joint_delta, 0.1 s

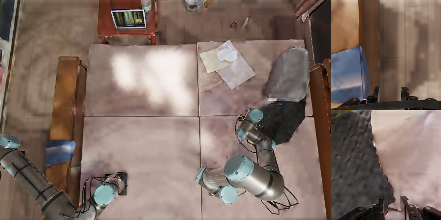R joints 56 -73 125 -152 -101 -43, 467 -586 37, 4 -26 -97, -12 96 -26, 31. L joints 140 -84 88 -89 -93 51, 240 835 296, 0 -9 -100, 2 100 -9, 40. Camera 309 24 1387, 16 -1 -99, 0 -100 1

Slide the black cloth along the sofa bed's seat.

R498506502492500502499 L500500500500500500501
